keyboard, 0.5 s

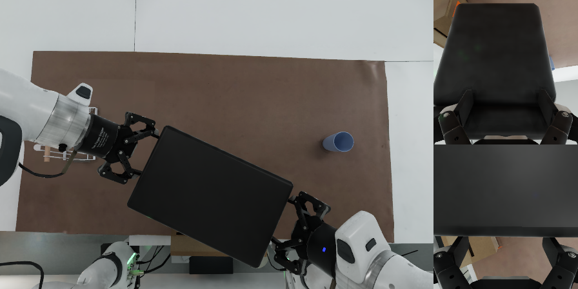R 136 481 -123, -46 87 20, 41 1 91, 88. L -143 484 13, 63 72 -28, 42 -1 91, 88. Camera 878, 0 100 9, 100 0 0

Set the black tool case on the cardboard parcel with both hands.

R> d4 s30 q3 L> a2 r1 s41 q3 x1
